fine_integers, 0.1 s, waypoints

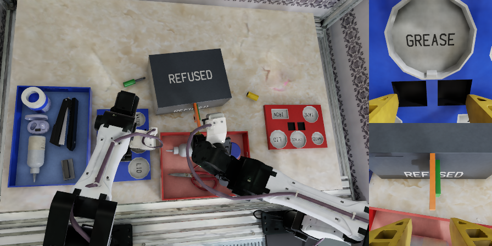R 283 0 122, 70 11 -71, 15 -99 0, 33. L 270 233 26, -2 0 -100, -100 1 2, 60. Camera 153 202 860, 20 -19 -96, -5 -98 19
28346,-4,12246,-28457,-2112,-11688,3350,27029,23334,2577,21972,-22206,-164,6006

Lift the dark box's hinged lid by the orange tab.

28345,-4,12275,-28440,-2102,-11703,3436,27815,24399,6066,22163,-22120,157,7982
